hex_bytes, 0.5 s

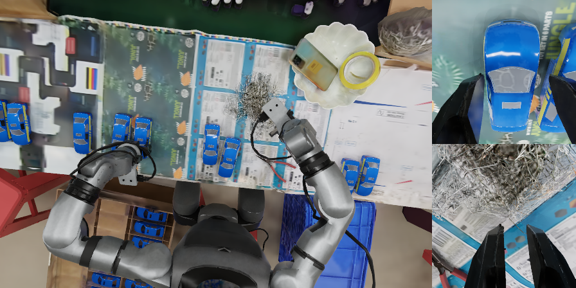R 191 771 -85, 0 100 -1, 77 0 64, 19. L -230 768 -147, -1 100 4, -99 -2 12, 55. Camera 804, 0 98 -18, 100 0 0

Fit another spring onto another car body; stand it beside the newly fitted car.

80B806833800800800C2C7F375D6C78008008004FA
